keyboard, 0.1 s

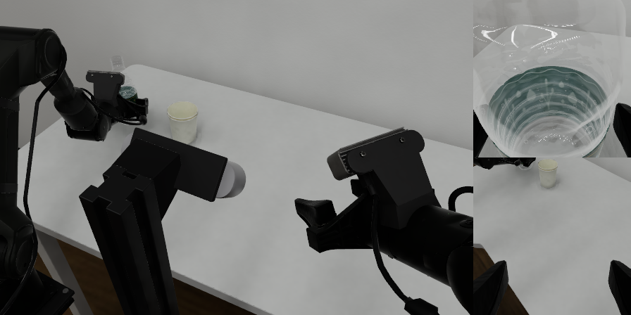R 112 359 319, -35 53 77, 91 1 41, 72. L -270 575 842, 12 35 93, 99 1 -13, 85. Camera 632, 0 67 74, 100 0 0

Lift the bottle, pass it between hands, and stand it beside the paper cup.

L> a1 r5 s7
